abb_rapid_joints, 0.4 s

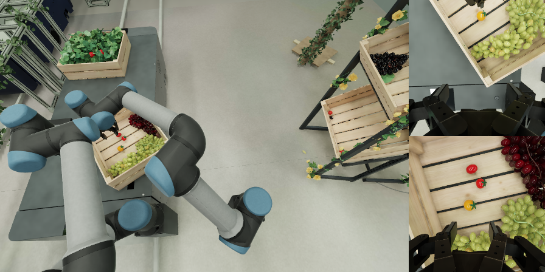R joints -131 -47 55 -98 -90 32, 409 423 191, 0 0 -100, 29 -96 0, 48. L joints -162 -117 116 -88 -91 19, 243 466 319, -1 -2 -100, -2 -100 2, 85. Camera -117 -38 1027, 48 -3 -87, -10 -99 -2
T_ROB_R: MoveAbsJ [-131.3,-46.8,54.8,-97.7,-90.3,32.1], vmax, fine, tool0;
T_ROB_R: g_MoveTo 48.3;
T_ROB_L: MoveAbsJ [-162.3,-116.8,116.0,-88.5,-91.1,18.9], vmax, fine, tool0;
T_ROB_L: g_MoveTo 84.9;

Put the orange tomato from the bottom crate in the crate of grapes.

Stop;
